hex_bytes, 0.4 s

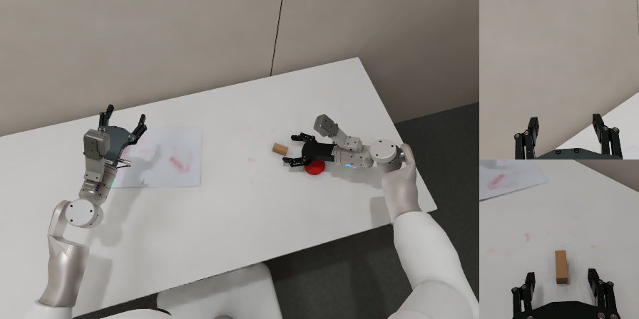R 157 782 384, -80 50 34, 39 0 92, 71. L -277 616 397, 23 -7 97, 95 21 -21, 72. Camera 827, 0 91 41, 100 0 0

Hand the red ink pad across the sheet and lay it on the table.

6FE7D45957997EE84B000800800800800800800000
